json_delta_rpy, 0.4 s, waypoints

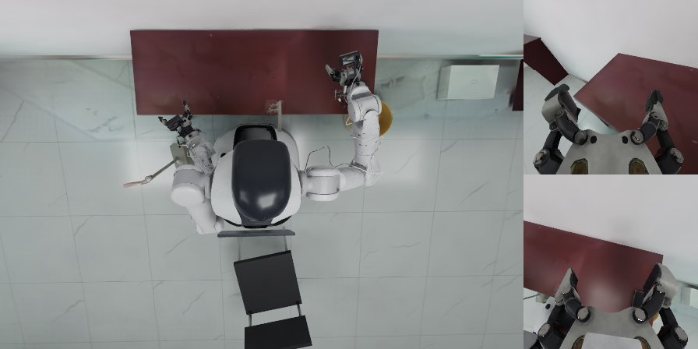R 457 -343 304, 78 22 -59, 27 -96 0, 120. L 278 382 159, 81 57 -15, 56 -82 -13, 120. Camera 255 -1 1512, -21 -2 -98, -1 -100 2

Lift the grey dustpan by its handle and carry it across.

{"left": {"position": {"x": -105.9, "y": 65.6, "z": -35.3}, "rotation": {"roll": 3.8, "pitch": -3.8, "yaw": 11.2}, "grip": 0.67}}
